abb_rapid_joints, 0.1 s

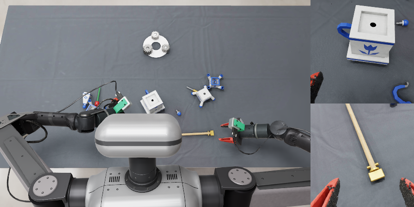R joints -3 90 -59 46 -32 -85, 230 -342 79, 12 77 -63, 94 -29 -18, 61. L joints -9 134 -37 67 55 -51, 333 66 133, 39 -65 -65, -84 -55 5, 98. Camera 30 -19 1142, 31 -2 -95, -3 -100 1
T_ROB_R: MoveAbsJ [-2.8,90.4,-58.6,45.8,-31.6,-84.7], vmax, fine, tool0;
T_ROB_R: g_MoveTo 61.1;
T_ROB_L: MoveAbsJ [-9.2,133.6,-36.5,66.6,55.4,-50.6], vmax, fine, tool0;
T_ROB_L: g_MoveTo 98.0;

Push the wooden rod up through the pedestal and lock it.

T_ROB_R: MoveAbsJ [-4.3,93.2,-63.8,54.4,-35.0,-96.1], vmax, fine, tool0;
T_ROB_R: g_MoveTo 59.8;
T_ROB_L: MoveAbsJ [-8.1,134.4,-38.8,68.2,52.6,-48.7], vmax, fine, tool0;
